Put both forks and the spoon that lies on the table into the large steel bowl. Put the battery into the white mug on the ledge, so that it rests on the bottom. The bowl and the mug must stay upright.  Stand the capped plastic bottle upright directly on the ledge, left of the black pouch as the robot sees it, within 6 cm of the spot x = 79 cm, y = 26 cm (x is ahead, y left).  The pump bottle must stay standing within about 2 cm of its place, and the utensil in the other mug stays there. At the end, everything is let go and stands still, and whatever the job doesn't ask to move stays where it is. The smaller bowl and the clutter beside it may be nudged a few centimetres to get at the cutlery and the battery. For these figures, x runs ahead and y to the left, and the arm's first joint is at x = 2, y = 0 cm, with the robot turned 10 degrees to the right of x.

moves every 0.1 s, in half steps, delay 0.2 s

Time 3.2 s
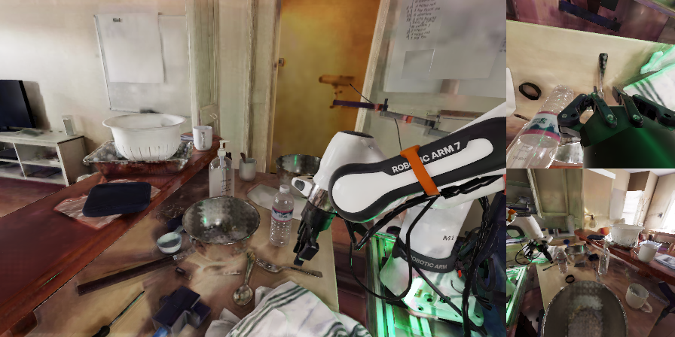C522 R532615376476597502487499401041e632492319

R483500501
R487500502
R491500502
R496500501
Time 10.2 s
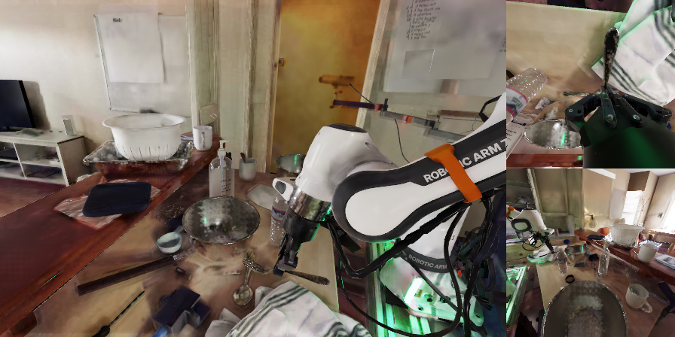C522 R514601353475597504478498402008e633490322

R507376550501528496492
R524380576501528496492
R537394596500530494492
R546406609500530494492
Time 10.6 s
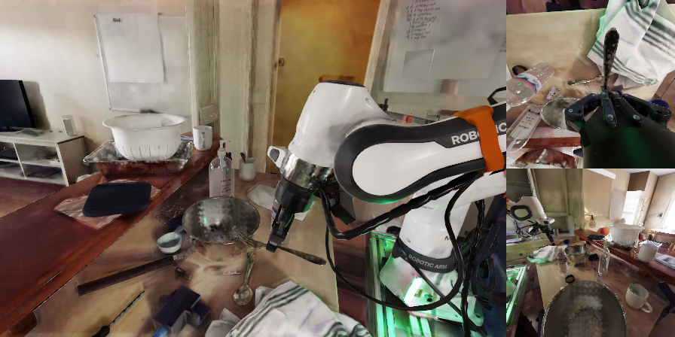C522 R512585359476597506468498405008e639495319

R546428607502528494492
R544446600502526494492
R543460591502524494492e479520471
R536474562502518494492e484518477
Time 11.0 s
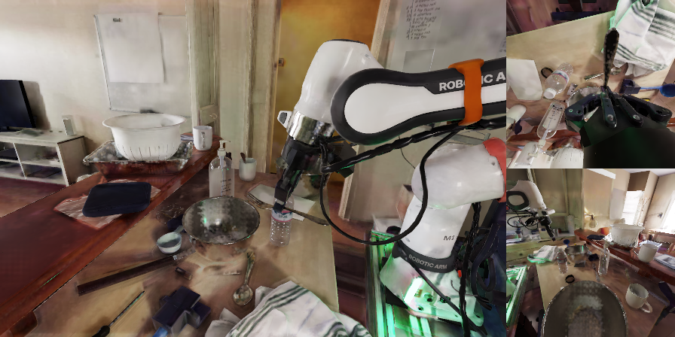C522 R517572375477597508455497410008e640498318

R536478562500516494492
R537480567500516494492
R542480579500518494492
R534484562500514494492
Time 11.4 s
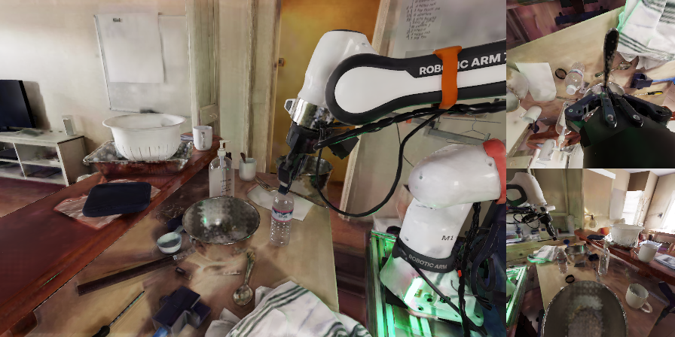C522 R521568387479597511447498415008e636498316

R536488564500514494492
R537492569500514494492
R540494580500516494492
R532496563497512495492
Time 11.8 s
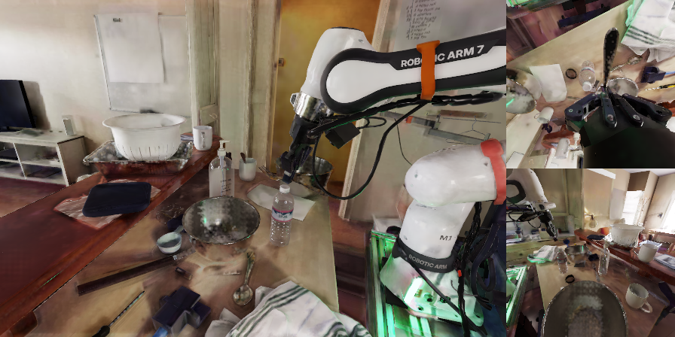C522 R525567398480597514439499421008e632497315

R531498567497512495492
R530502571497512495492
R532504584499514496492
R523504567499510496492
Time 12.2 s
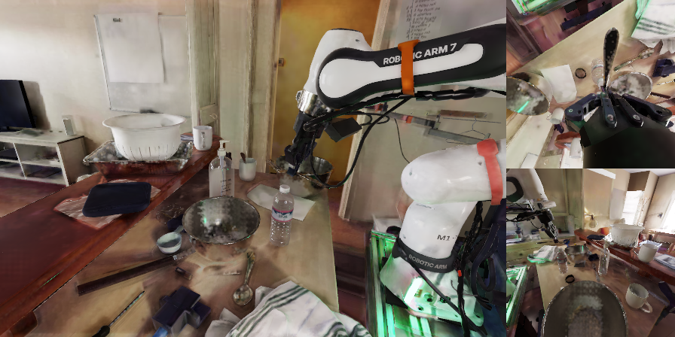C522 R530566409482597515433499426008e626495314

R523508573499510498492
R522510577499512498492
R525510588499514498492
R519508570499510498492
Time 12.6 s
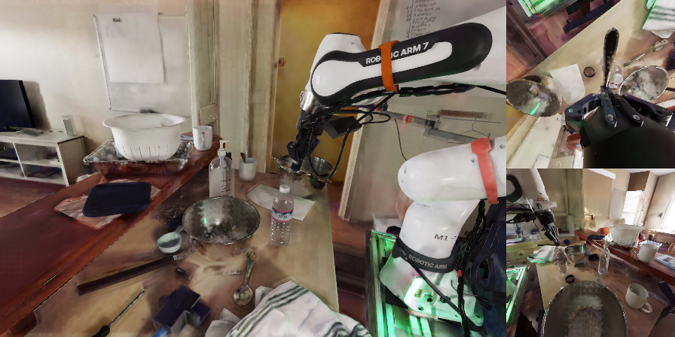C522 R533567418483597516428499431008e621493316

R521510573497510497492
R520510576499510498492
R521510587499512498492
R513506570499510498492
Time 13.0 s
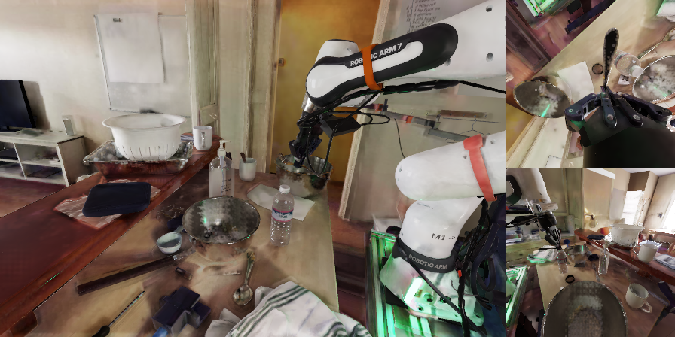C522 R537570429485597518423500436008e614488319

R514508575497510497492
R513508579498510499492
R516510590498512499492
R511508572498508499492
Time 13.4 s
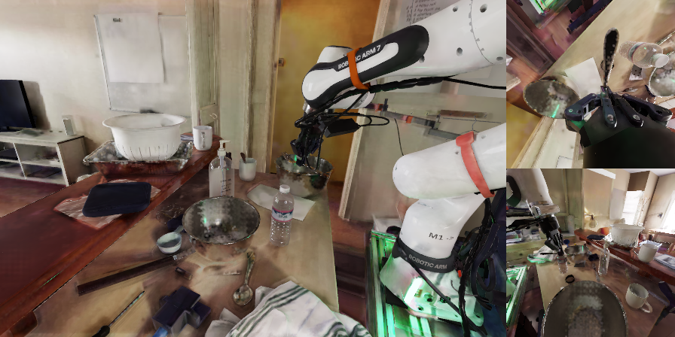C522 R541572440487597520418500442008e607484325

R512510574496510499492
R510510580498510499492
R515512592499512498492
R508510573499510498492
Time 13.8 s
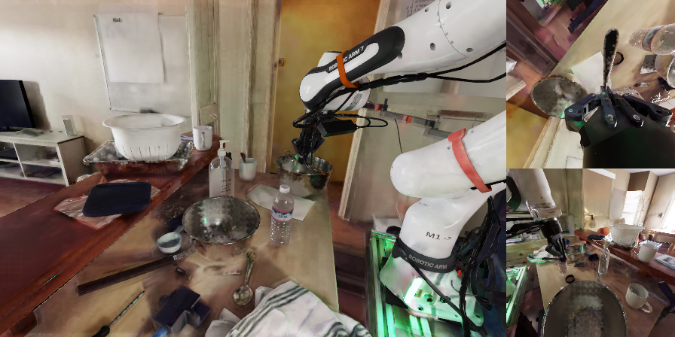C522 R545574451487597521414500448008e601479333

R508512575497510497492
R508512581498510499492
R513514591498514499492
R508510573498512499492
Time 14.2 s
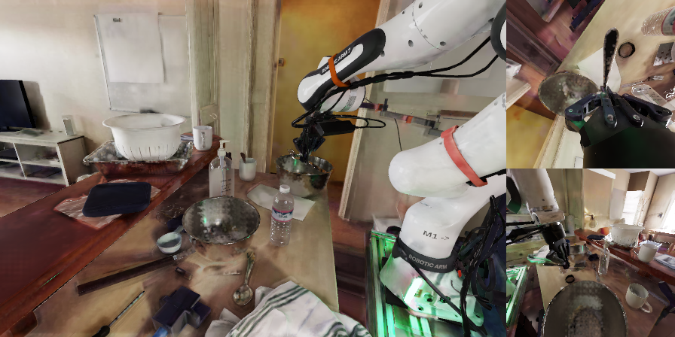C522 R549577463489597522411501454008e596474344

R508514575498512499492
R508516581498514499492
R512518591500516500492e493478606
R506514573498514501492e498482589
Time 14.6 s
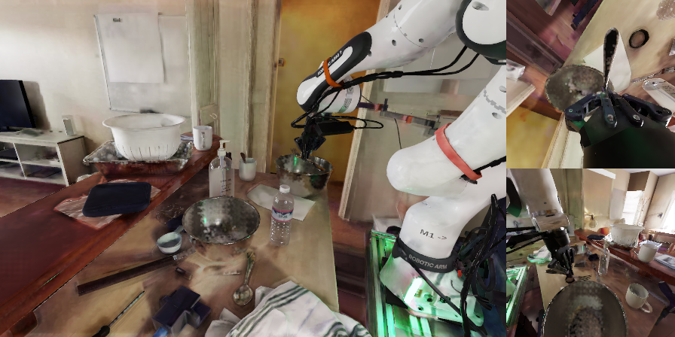C522 R552579472491597523409501458008e594471353

R504524572497514503492
R505532576499514504492
R511538584499516502492
R504530566499512504492
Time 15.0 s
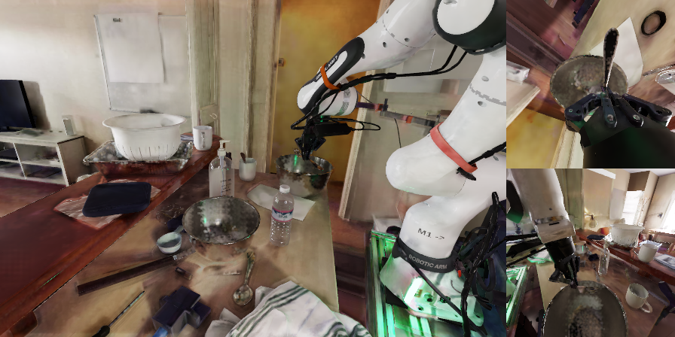C522 R556583484493597524406502465008e594469367

R500544558497512503492
R500556552499512504492
R498566549499514504492
R497556541499512504492
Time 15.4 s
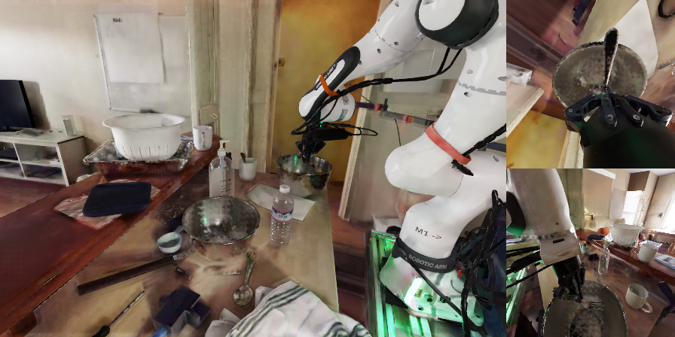C522 R558590491494597525405502470008e595468379

R493552531498510506492
R491546524498508506492
R491542518499508504492
R492538514499508504492
